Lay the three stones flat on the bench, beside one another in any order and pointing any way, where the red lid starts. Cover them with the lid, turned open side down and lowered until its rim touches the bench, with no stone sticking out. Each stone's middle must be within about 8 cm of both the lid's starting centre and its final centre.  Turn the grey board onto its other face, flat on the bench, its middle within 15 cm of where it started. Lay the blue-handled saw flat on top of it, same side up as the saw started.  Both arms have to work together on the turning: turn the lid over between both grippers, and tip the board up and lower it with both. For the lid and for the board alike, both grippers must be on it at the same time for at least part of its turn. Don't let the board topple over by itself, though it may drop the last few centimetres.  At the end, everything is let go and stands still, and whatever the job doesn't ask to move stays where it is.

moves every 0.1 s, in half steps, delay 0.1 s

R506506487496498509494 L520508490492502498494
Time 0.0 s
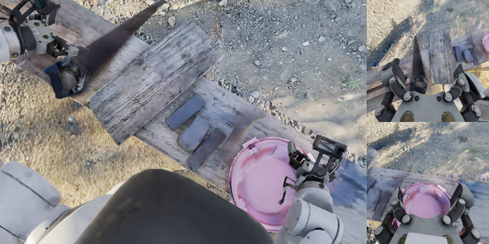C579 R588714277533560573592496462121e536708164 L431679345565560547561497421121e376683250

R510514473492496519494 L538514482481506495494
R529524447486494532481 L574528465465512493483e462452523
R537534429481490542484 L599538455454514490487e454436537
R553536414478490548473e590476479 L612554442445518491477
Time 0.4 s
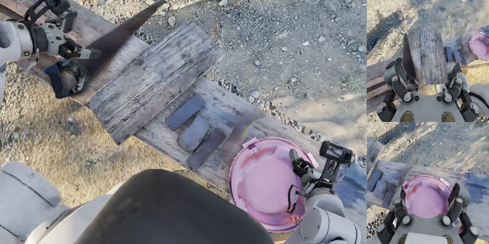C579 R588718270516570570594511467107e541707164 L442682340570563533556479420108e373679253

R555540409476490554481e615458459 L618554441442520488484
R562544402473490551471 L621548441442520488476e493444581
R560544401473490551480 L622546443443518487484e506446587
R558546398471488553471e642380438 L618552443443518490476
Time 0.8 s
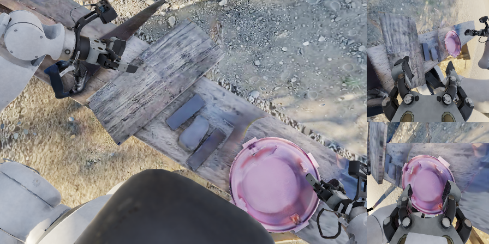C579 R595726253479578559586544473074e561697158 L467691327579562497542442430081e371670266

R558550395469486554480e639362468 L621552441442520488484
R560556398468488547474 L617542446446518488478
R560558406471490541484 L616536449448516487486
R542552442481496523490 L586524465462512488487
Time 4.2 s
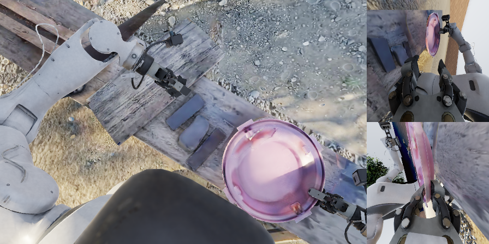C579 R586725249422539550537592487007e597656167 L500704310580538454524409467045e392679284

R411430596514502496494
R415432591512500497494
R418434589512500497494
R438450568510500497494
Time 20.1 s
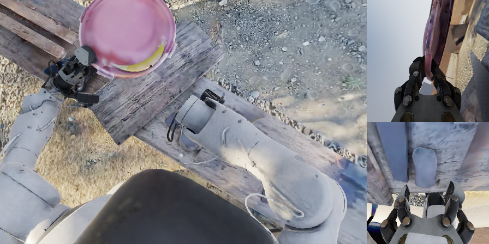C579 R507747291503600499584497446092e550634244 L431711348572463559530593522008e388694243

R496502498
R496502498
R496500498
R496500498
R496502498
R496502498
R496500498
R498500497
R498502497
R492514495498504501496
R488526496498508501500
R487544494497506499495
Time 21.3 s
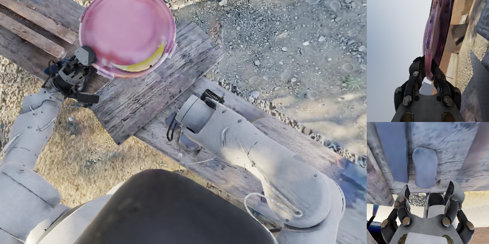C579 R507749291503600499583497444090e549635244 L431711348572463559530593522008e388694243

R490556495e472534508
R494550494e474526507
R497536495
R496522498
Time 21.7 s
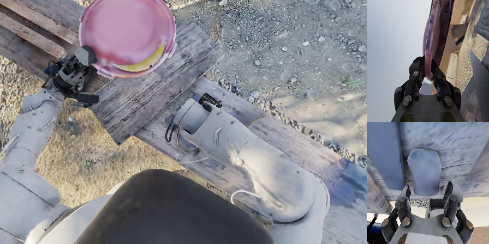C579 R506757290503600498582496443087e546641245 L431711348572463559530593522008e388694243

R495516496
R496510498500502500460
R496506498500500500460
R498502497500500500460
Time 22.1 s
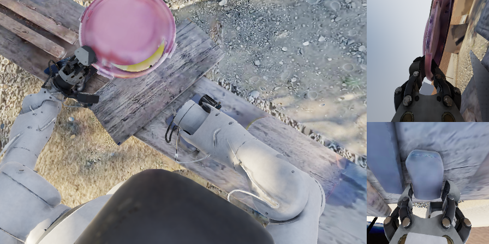C579 R506760290503600498582496442073e545643245 L431711348572463559530593522008e388694243

R498502497500500500460
R498502497500500500460
R498502497500500500460
hold
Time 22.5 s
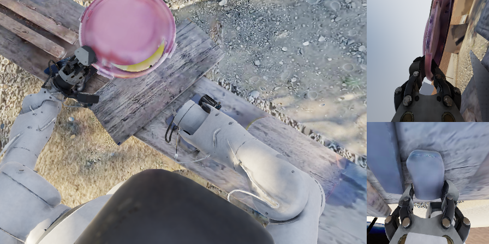C579 R506760290503600498582496442070e545643245 L431711348572463559530593522008e388694243

R498502497
R498502497
R498502497
R498502497
R498502497
R498502497
R498502497
R498502497
R500482496
R503462493
R536448483500496500490
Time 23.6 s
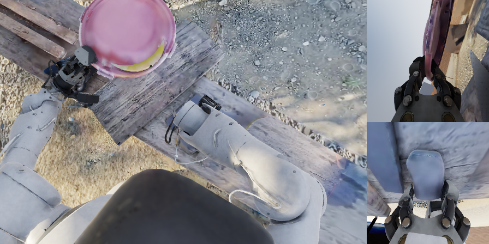C579 R506758289503600497582496443070e547641245 L431711348572463559530593522008e388694243

R570446469501492502490
R606466450500488500490
R624486442502484499490e573440463
R630498433499484498490
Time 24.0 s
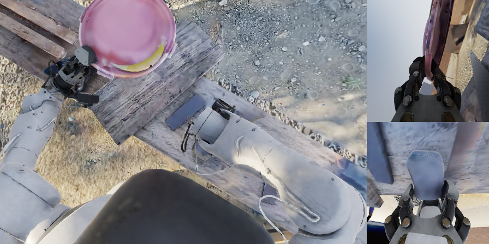C579 R519751282503600499586497449070e558630240 L431711348572463559530593522008e388694243

R630498433499486498490
R627496435499486498490
R628498433497486499490
R628498433499486498490e574480432
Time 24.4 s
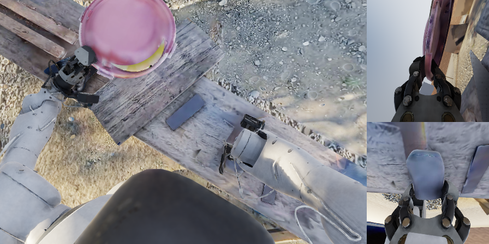C579 R544751269503600499592497461070e570622231 L431711348572463559530593522008e388694243

R628498433499486498490e574486425
R622500431499488503490
R624498435501488502490
R619506438500488500490
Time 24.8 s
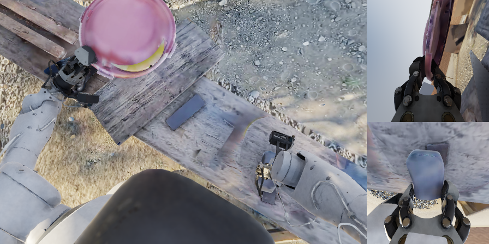C579 R568751256503600499596497473070e582619219 L431711348572463559530593522008e388694243

R609514441499490498490
R568532466e529528471
R529546487e521544488
R497540499
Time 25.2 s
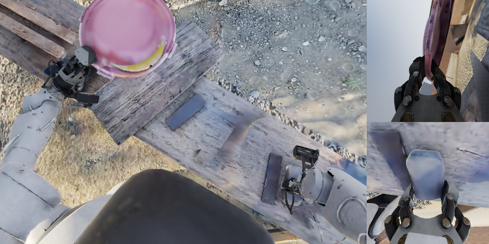C579 R586755247505600499598495479070e588619212 L431711348572463559530593522008e388694243

R497524499
R499508505501498502514
R499502505501498502512
R499500503502500499510
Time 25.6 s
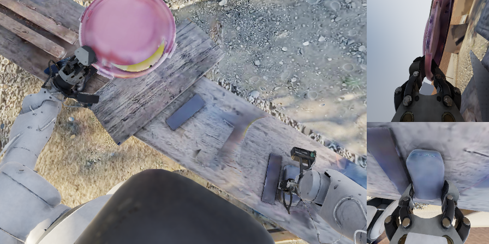C579 R585760247503600499598497479075e589624212 L431711348572463559530593522008e388694243

hold
hold
hold
hold
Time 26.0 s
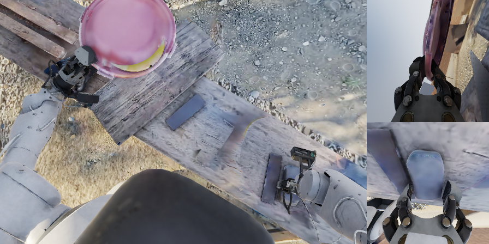C579 R585760247504600499598496479080e589623212 L431711348572463559530593522008e388694243

R498480501
R498460501
R475442520502506499500
R448438538503510498500
R411458565507514500500
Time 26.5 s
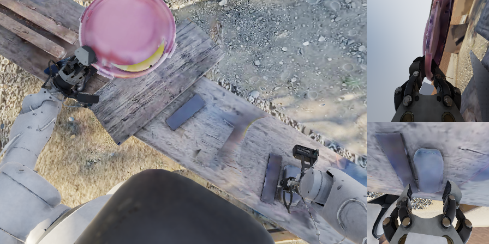C579 R583752249505600500597495475080e588619211 L431711348572463559530593522008e388694243

R391484579509518499500e488522531
R379498582507516500500e487546540
R372502579507518500500
R377502583509518499494
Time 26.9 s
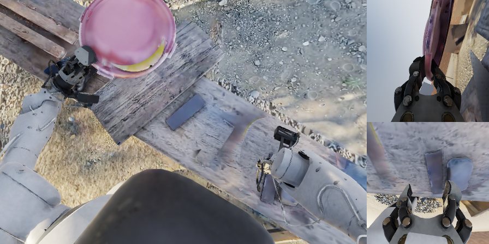C579 R564747264507600504592495462080e585621217 L431711348572463559530593522008e388694243

R375502582507518500494
R376502581507518500494
R375502582509518499500
R374502581509518499500
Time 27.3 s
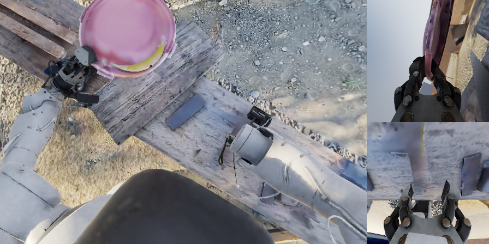C579 R542747281510599509585496448074e576631228 L431711348572463559530593522008e388694243

R371502580507518500500
R372502579507518500495e397540562
R374502581509520499495e383532558
R381500578508518498495
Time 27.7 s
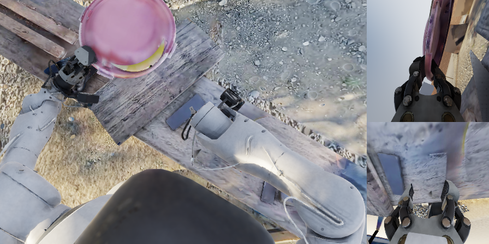C579 R519747297513598513576498435071e560641239 L431711348572463559530593522008e388694243

R386500571506516499500
R414500552505512501500
R439500534504506500500
R473502516e459500506
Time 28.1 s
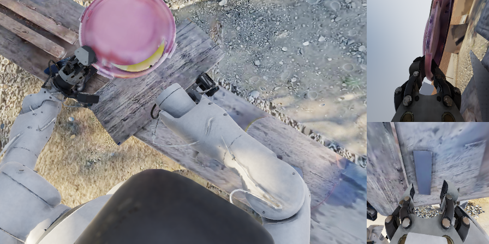C579 R502746310515598516569501427067e541646246 L431711348572463559530593522008e388694243

R487502506
hold
hold
hold
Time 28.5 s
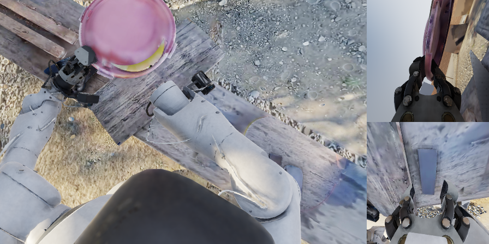C579 R499746311516597516568500427067e536646246 L431711348572463559530593522008e388694243

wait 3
R497522499
R496542500
R494558494
R494560494
R497544495
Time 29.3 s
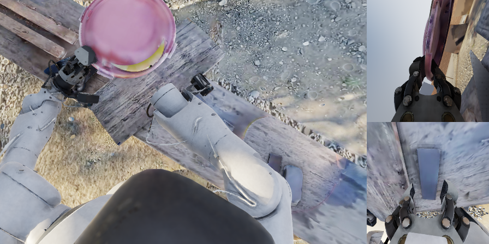C579 R499754312516597516568501427067e534651246 L431711348572463559530593522008e388694243

R498528497
R499512498500500500460
R498506497500500500460
R499502498500500500460
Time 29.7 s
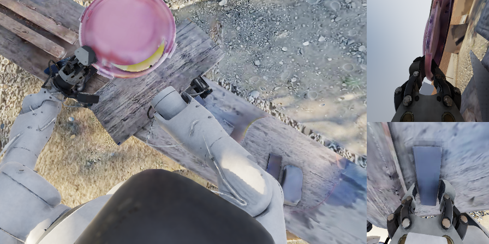C579 R499758311516597516568501427052e531654245 L431711348572463559530593522008e388694243

R498502497500500500460
R498502497500500500460
R498502497500500500460
R498504497
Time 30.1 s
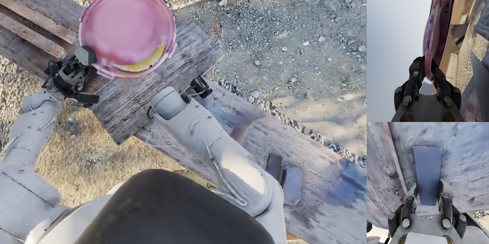C579 R499758311516597516568501427048e531654245 L431711348572463559530593522008e388694243

R498504497
R498504497
R498502497
R498502497
R501502497
R501502497
R501502497
R501502497
R502482496
R504462495
R533446478502492499490
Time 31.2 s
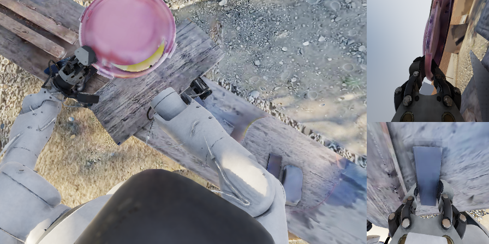C579 R498757310516598515568501427048e534652245 L431711348572463559530593522008e388694243

R562444456502484499490
R592466428500476500490
R608484419502472499490
R615496405499472498490e595422464
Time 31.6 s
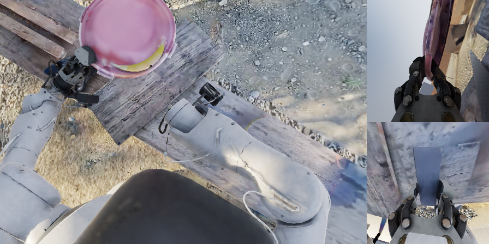C579 R509750300513597519578502437048e551641243 L431711348572463559530593522008e388694243

R613496404499474498490e580422459
R615494408500472496490
R611496405501472497490
R610496403499472498490
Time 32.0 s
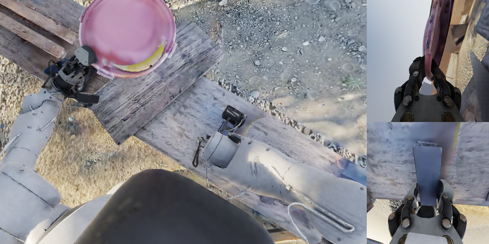C579 R529750281509597521589502455048e568628235 L431711348572463559530593522008e388694243

R610498403499474498490
R607502410499476498490e563468430
R601508411499476498490e557478431
R565528445500488500490
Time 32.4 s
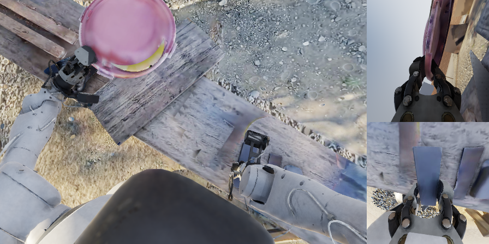C579 R548751262504597522597502475048e579621224 L431711348572463559530593522008e388694243

R531546474
R508540498
R504526500
R500510504501498497514
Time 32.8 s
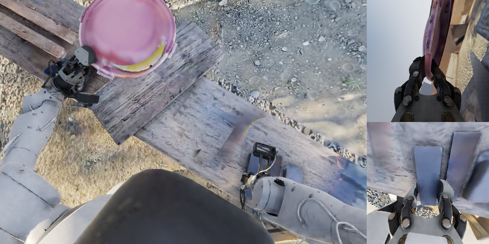C579 R554758256503598522597502477048e583624220 L431711348572463559530593522008e388694243

R501502506501498497512
R500500504502498499511
R503500505
R502500503
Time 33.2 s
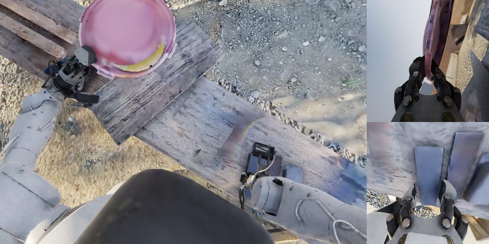C579 R554758256504597522598501478059e583625221 L431711348572463559530593522008e388694243

hold
R504500502
R504500502
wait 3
R501478502 L518500487498504501493
R500458500 L536500474499508503493
R519430484501506509500 L570502446499516505493
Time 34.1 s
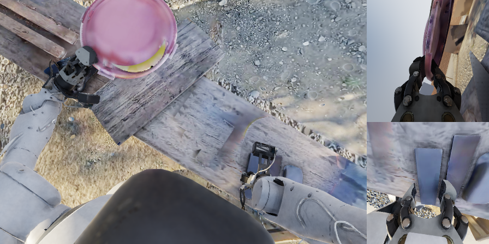C579 R554756257504597523598501479059e584622219 L433711347573463558530593522008e388694242

R538414466504510519500 L592502428498522508493
R576428440509518530508e560442347 L610502415497526511493
R594448420509524539508e561470318 L613502413497526511493e507502458
R609462406507530543511 L616500409499528510493e511502463
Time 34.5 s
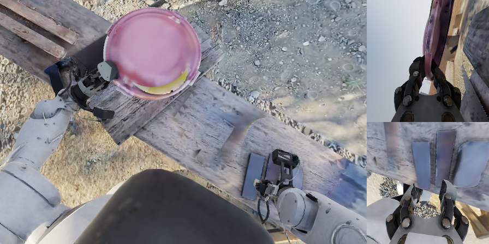C579 R562742248489596526595518474064e590611200 L452712333583470547526595516008e387693236

R608460412510528543507 L615498412498526508493
R612462414510528540510 L615498412498528508493
R612462414510528540507 L616498409498528508493
R605466418509526539509e502534410 L615496412497526511493
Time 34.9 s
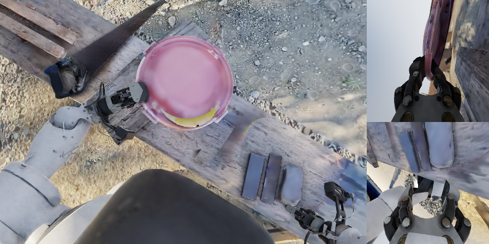C579 R582734230463586535578549461076e595611171 L476712315593477530521597510008e389694230

R600470421507524535506e502544429 L617496411499526510493
R574480444506518525506 L616494409498528508493e508506516
R554488463505512516500 L618494413498528508493e508508528
R523494484502506508500 L617494411499530510493
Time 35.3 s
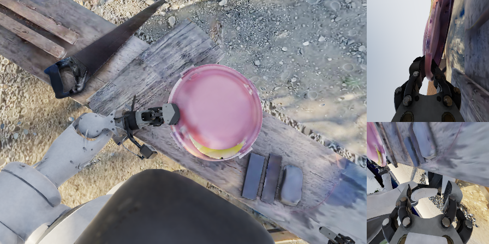C579 R598728216450575544559566454084e596618159 L499713298598486513514599505008e392695230

R509502495 L617494411498530508493
Re498510480 L618492413500528507493
Re497512479 L618490413500526507493e535516563
R497496507 L618490413500526507493e537514578
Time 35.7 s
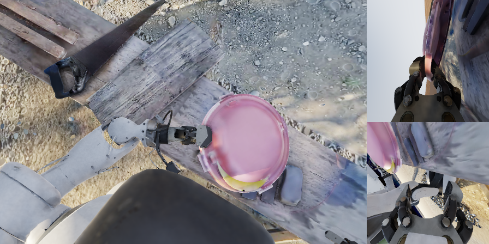C579 R601729214450574545557567453085e596620156 L523713280600493494507600501008e399699236

R499496505 L615500408499530510493
R498498504 L607516417500526507493
R498498501 L598526427500520504493e574512553
L565538454499510503493e546502554
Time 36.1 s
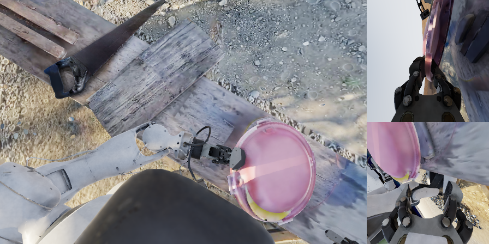C579 R601728215450574545557568453085e595621155 L544715264597499477501600499007e409702247

Re498508485 L535540472501506502493
Re498508485 L513528490
R499498505 L506508494
L503496501
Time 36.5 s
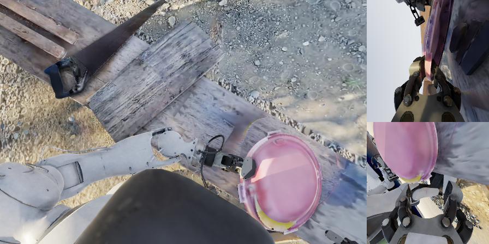C579 R601728214450574545557568453085e595622153 L551722259596501473499600499007e415702253

Le499498510
hold
hold
hold
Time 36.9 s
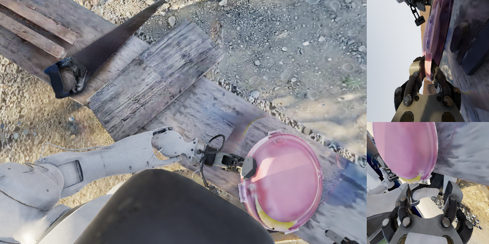C579 R601728215450574546557568453085e595622153 L551722259596501474499600499007e415702254

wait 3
L500518500
L500536500
L501544497501500502493e507494526
L502540496e506492536
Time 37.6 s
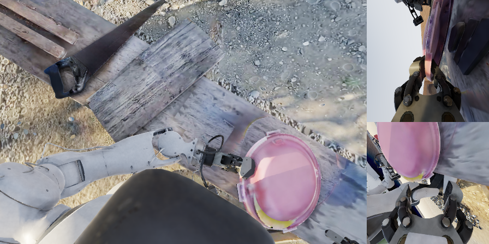C579 R601728215450574546557568453085e595622153 L551726259597500474500600499007e416702255

L497534499504500507514
L495528499506500513508
L493524500507500519523e485486537
L491526501507502524516e484482547
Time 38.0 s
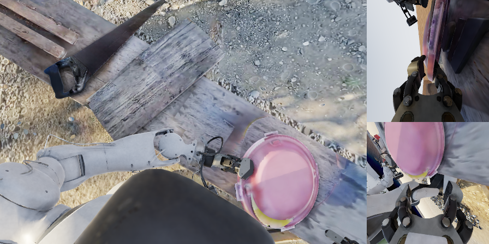C579 R601728215450574545557568453085e595622153 L551732259597507475493600501018e416701260

L490528499508504525528
L495526499507502524519
L496528498507500524528e501484537
L499528498509500523519e506482545
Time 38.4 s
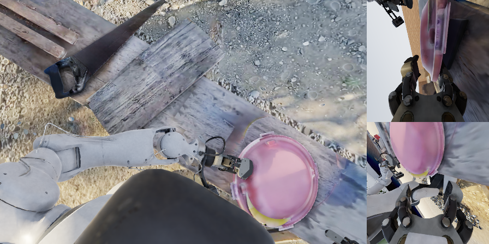C579 R601728215450574545557568453085e595622153 L550738259594525475476597506050e414698266

L500530496510504524524
L502532496508502525515
L503528498507500519511
L502524496504502514500e518488526
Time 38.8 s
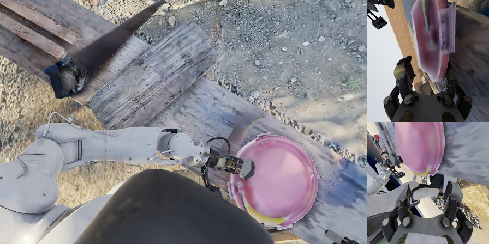C579 R601728215450574545557568453085e595622153 L549745259588542477459591511077e417696272

L501524497503502512500e519486531
L499524503506502513500
L483516506504500507500
L470504509
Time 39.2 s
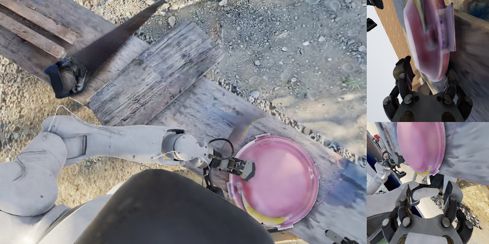C579 R601728215450574545557568453085e595622153 L549749259584549477453587513079e419694276

L456506512e463482520
L452504513e461478521
L447480516
L442458516
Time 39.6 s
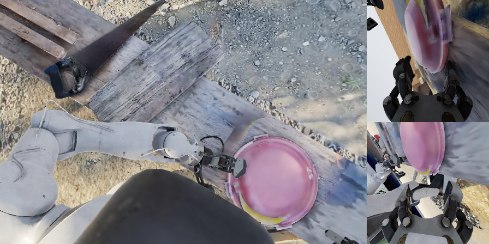C579 R601728215450574545557568453085e595622153 L541749262584549477453587514079e412691280

L433434536486492511500
L423422551470484520500
L423428581455472530507
L423448593441464538507
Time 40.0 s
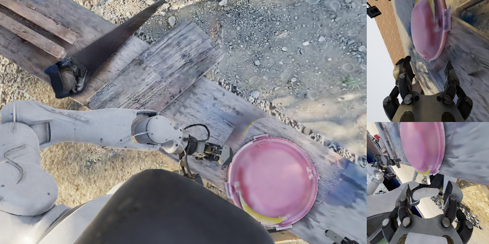C579 R601728215450574545557568453085e595622153 L528736270580555476443582495080e399683283

L425462604439458542510
L425468604440456543507
L423476605442452544509
L424482606445450545506e484456528
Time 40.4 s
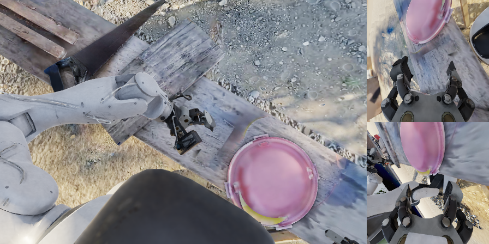C579 R601728215450574545557568453085e595622153 L512729289569566470431548445091e392677285

L423490605448448545508e485430549
L414496610448444553506e492418556
L407502617445438559509e499422552
L399506624442432563506e510430548
